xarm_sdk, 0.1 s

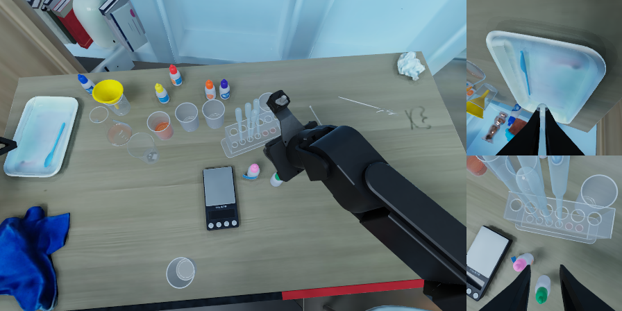R 536 -122 106, 37 34 -86, 57 -82 -8, 32. L 548 456 69, 43 -33 -84, 3 94 -35, 5. Camera 356 -42 566, 33 1 -94, 2 -100 0
right.set_servo_cartesian([535.8, -121.7, 106.0, -175.0, -30.1, 32.6])
right.set_gripper_position(273)
left.set_servo_cartesian([548.2, 455.7, 68.8, -157.4, 24.6, -172.1])
left.set_gripper_position(45)

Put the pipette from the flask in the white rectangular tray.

right.set_servo_cartesian([555.7, -164.5, 103.5, -176.4, -26.4, 29.8])
right.set_gripper_position(271)
left.set_servo_cartesian([543.2, 460.4, 63.7, -157.5, 24.0, -171.6])
left.set_gripper_position(0)
